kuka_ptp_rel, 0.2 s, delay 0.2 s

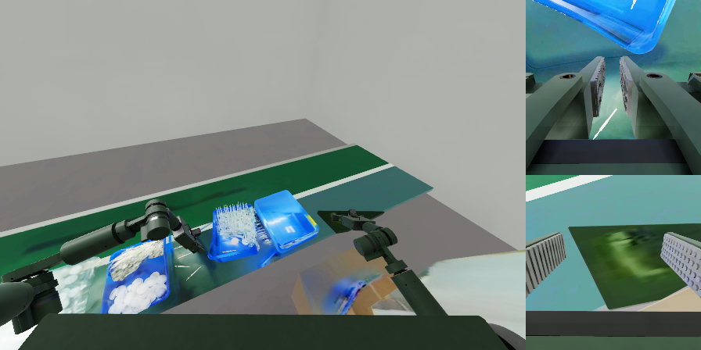R joints 112 -89 73 78 -8 -51 -157, 675 -410 99, 76 1 -66, -2 -100 -4, 85. L joints -119 -63 151 -105 -37 85 -4, 494 289 86, 11 -14 -98, -83 -56 -2, 15. Torso joints 246. Base. Camera 108 0 835, 78 0 -63, 0 -100 0

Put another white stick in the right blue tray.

L: PTP_REL {A1 0.19, A2 0.96, A3 4.88, A4 0.21, A5 0.36, A6 0.09, A7 -9.88}
L: GRIP(16.5)
